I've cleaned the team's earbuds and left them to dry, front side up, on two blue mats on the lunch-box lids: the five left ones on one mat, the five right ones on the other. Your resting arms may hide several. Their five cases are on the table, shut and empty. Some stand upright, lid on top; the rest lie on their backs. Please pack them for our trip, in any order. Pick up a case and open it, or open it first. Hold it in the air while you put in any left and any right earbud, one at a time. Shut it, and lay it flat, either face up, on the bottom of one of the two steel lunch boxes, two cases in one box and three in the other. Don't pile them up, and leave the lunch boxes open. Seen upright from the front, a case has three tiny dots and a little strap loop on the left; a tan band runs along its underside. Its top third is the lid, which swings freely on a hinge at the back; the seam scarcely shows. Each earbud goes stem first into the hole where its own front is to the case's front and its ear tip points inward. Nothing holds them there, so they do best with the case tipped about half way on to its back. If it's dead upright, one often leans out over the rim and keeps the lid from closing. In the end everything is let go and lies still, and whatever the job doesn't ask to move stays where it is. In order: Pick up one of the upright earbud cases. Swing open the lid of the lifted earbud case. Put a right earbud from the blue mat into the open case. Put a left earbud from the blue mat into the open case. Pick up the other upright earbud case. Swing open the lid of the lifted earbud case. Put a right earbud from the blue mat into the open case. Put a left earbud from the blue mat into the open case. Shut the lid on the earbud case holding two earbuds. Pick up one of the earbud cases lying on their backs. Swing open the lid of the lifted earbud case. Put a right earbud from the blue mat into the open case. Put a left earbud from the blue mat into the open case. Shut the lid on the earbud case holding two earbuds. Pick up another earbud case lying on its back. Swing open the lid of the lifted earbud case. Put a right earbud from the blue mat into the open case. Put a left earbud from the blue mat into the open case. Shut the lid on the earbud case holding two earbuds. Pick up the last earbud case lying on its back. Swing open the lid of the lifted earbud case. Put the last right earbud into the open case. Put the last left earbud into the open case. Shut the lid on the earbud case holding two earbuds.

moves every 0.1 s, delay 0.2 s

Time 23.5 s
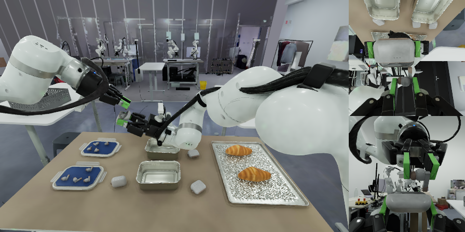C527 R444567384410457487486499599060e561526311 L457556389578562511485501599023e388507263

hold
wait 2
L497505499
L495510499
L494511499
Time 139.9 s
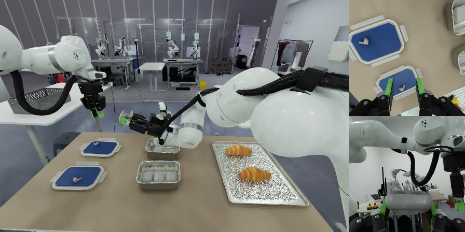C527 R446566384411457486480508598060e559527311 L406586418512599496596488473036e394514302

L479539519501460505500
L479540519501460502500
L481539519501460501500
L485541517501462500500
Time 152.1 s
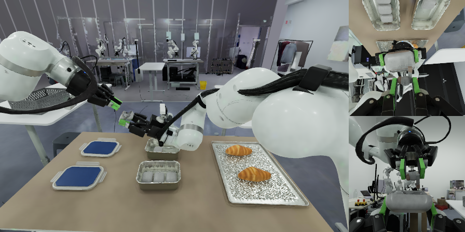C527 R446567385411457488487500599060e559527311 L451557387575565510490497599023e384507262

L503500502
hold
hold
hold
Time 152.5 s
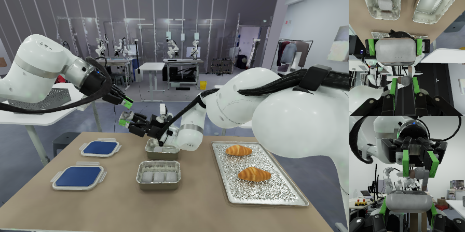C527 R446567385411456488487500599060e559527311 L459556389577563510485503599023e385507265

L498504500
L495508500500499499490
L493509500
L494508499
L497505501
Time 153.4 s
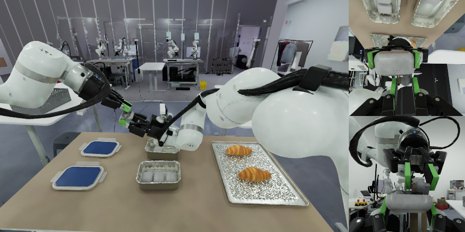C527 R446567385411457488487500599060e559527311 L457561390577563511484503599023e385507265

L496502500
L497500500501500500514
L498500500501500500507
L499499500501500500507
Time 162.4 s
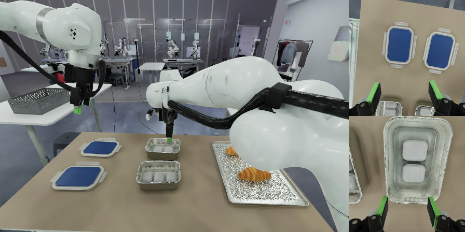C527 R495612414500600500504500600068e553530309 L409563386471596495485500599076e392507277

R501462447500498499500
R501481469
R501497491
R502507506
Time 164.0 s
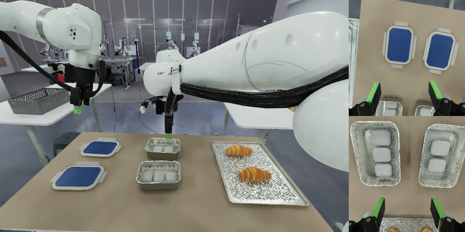C527 R495594394501600500500500600076e563517295 L409563386471596495485500599076e392507277

hold
hold
hold
hold
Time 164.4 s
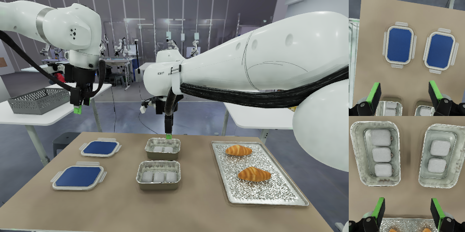C527 R495594394501600500500500600076e563517295 L409563386471596495485500599076e392507277

hold
hold
hold
hold
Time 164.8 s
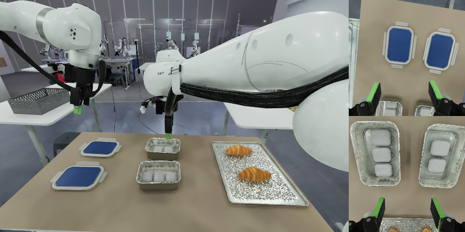C527 R495594394501600500500500600076e563517295 L409563386471596495485500599076e392507277

done
